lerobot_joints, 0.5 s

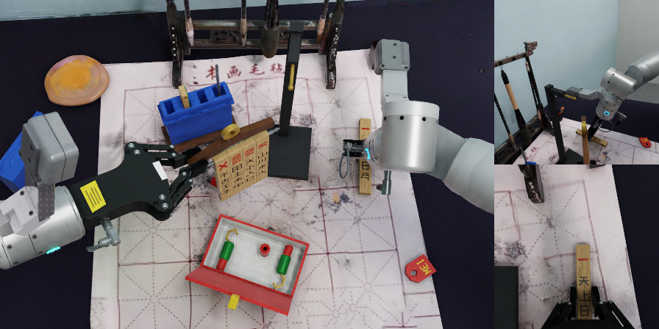R joints 64 32 -83 -79 126 24 -65, 531 -158 14, 37 -6 -93, -15 -99 0, 18. L joints -99 71 125 -114 -76 -13 -18, 427 92 244, 44 -87 -23, -90 -45 -1, 8. Camera 164 52 808, 41 -3 -91, -6 -100 0
{"right_j1.pos": 63.5, "right_j2.pos": 31.7, "right_j3.pos": -82.9, "right_j4.pos": -79.4, "right_j5.pos": 126.3, "right_j6.pos": 23.7, "right_j7.pos": -65.4, "right_grip.pos": 24, "left_j1.pos": -99.3, "left_j2.pos": 71.3, "left_j3.pos": 124.9, "left_j4.pos": -114.3, "left_j5.pos": -76.0, "left_j6.pos": -13.1, "left_j7.pos": -17.5, "left_grip.pos": 11}

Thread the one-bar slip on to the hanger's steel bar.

{"right_j1.pos": 64.9, "right_j2.pos": 34.1, "right_j3.pos": -81.7, "right_j4.pos": -84.7, "right_j5.pos": 127.3, "right_j6.pos": 23.3, "right_j7.pos": -67.9, "right_grip.pos": 0, "left_j1.pos": -99.3, "left_j2.pos": 71.3, "left_j3.pos": 124.9, "left_j4.pos": -114.3, "left_j5.pos": -76.0, "left_j6.pos": -13.1, "left_j7.pos": -17.5, "left_grip.pos": 0}
